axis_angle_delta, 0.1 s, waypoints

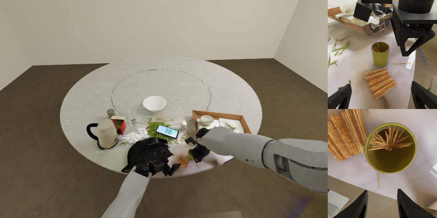R 690 -144 59, 4 2 -100, 62 -78 1, 37. L 662 -5 95, 53 -79 -31, -83 -55 0, 76. Base. Camera 154 60 877, 77 -1 -64, -1 -100 0

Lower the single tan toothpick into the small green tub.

right position: 0.1 0.3 -0.6; rotation: 0.88 0.45 -0.14 0.5; gripper: 3.8
left rotation: 0.00 -0.76 0.65 0.3; gripper: 7.6
base: -0.1 -0.1 0.0
